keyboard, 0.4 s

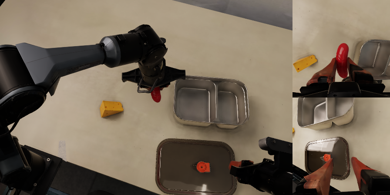R 248 648 110, -30 85 42, 92 37 -9, 46. L 25 621 335, 9 99 12, 100 -9 0, 26. Camera 720, 0 90 43, 100 0 0

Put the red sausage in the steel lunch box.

R> x1 L> d46 f2 s6 e3 l2 x26
